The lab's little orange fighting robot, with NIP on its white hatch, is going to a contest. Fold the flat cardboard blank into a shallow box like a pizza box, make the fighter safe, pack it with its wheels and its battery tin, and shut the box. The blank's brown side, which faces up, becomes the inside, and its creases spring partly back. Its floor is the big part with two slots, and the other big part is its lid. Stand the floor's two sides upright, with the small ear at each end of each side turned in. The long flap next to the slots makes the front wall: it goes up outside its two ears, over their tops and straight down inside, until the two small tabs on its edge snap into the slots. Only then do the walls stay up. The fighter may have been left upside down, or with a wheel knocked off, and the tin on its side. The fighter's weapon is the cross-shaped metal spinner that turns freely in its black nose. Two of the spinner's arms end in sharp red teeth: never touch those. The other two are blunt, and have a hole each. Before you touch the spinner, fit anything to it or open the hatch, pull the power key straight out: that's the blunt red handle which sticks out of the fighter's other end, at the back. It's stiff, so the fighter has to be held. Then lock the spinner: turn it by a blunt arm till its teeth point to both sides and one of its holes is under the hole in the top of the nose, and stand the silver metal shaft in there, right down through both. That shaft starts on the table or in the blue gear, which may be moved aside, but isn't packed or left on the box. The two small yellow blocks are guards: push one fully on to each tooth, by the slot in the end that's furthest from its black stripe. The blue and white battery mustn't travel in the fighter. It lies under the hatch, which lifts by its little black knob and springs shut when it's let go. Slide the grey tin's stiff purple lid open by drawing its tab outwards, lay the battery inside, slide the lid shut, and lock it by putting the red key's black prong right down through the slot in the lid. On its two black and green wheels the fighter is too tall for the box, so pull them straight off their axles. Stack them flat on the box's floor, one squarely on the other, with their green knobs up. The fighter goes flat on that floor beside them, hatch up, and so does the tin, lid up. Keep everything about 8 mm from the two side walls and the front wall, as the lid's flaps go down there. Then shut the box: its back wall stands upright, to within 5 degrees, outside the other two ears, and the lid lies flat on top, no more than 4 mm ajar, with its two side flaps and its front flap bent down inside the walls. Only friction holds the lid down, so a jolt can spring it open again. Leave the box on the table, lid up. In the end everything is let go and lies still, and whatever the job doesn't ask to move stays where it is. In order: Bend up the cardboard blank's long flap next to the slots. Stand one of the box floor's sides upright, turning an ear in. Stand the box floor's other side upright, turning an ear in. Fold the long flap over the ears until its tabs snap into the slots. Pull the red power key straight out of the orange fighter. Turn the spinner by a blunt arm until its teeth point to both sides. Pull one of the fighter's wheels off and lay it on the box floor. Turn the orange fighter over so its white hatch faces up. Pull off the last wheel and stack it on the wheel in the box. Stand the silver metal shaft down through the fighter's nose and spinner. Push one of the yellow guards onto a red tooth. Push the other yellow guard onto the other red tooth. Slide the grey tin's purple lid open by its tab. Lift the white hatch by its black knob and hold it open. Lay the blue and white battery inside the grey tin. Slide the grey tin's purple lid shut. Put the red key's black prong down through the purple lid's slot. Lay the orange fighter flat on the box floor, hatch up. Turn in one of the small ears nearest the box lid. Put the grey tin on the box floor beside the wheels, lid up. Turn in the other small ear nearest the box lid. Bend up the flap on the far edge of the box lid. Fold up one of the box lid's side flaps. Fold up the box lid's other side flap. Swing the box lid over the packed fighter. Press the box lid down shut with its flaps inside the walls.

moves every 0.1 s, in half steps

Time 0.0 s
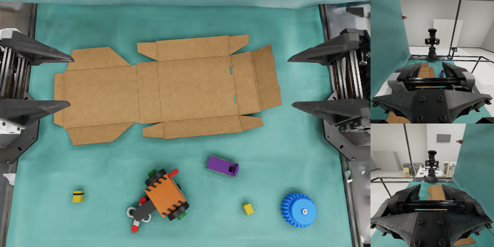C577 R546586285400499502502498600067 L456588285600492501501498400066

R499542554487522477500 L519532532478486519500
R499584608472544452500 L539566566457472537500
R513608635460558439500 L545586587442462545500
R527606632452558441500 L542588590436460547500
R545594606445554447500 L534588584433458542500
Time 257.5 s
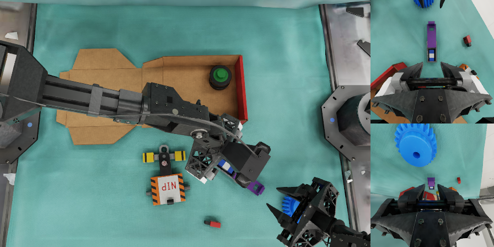C577 R560648242457586528442497419038 L523653263533591474440499420056

R484530511 L512536490
R485528513 L511532488
R488524510 L509524487
R493516506 L506516490
R495512504 L504512493
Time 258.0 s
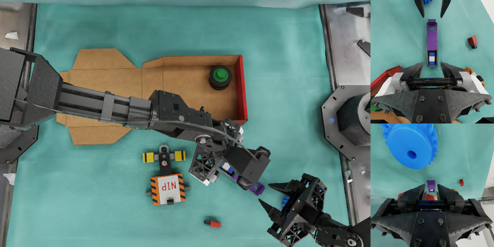C577 R557654244457586528442497419038 L525659262533591474440499420056

R495512504 L504512493
R493514504 L506512492499498498500
R491514507 L506514492
R491514507 L506514490
R495512505 L504512493
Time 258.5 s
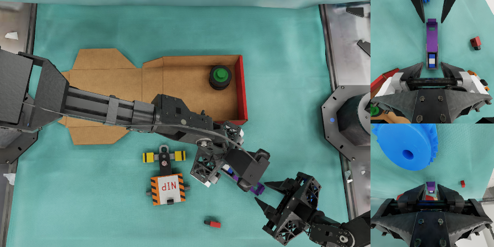C577 R555656245457586528442497419038 L526662261534590474440500420056

R499506502 L503506495
L501500496
hold
L501498496
L499498498498500501468
L499498498500500500468
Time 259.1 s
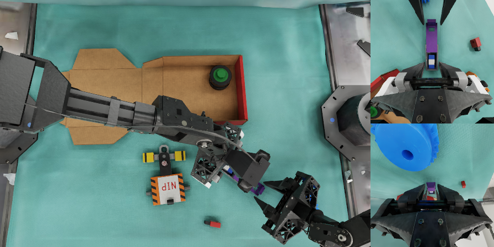C577 R555657246457586528442497419038 L526663260534590474441499420040

L499500498500500500480
L500500500500500500489
L500500500500500500489
L500500500500500500489
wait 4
R498498499500500500471
R498498499500500500471
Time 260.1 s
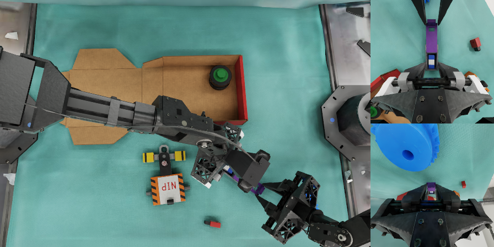C577 R555657246457586528442497419023 L526663260534590474441499420036

R500500500500500500483
R500500500500500500490
R500500500500500500490
R500500500500500500490
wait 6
R491500507
R481500514
R471500521
R467500524
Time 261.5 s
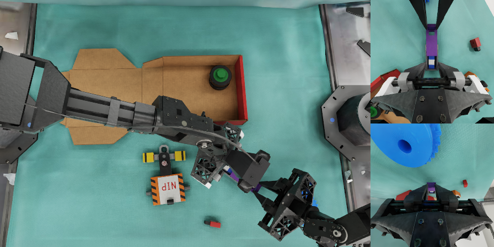C577 R553657248457586528442497419020 L526663260534590474441499420036

R465500524
R467500524
R467500524
R471500521
R474500518
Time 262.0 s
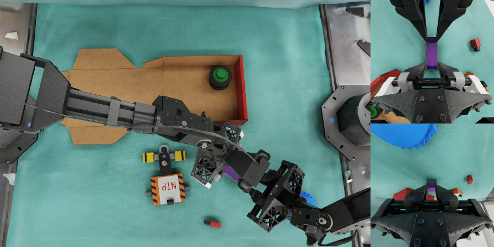C577 R547657252456586528442497418020 L526663260534590474441499419036

R483500513
R484500511
R482500511
R481500514
R480500516
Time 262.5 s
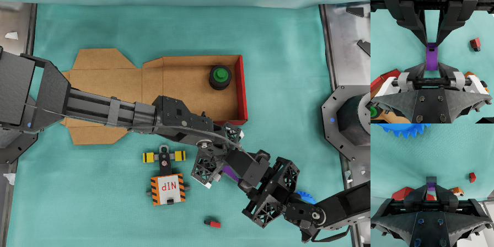C577 R545657254456586528442497418020 L526663260534590474441499419036

R484500511
R488500508
R488500510
R488500510
R488500510
R488500508
R488500510
R488500510
R488500510
R488500510
R488500510
R491500507500502500514 L500500500500500500517
R493500506500502500509 L500500500500500500517
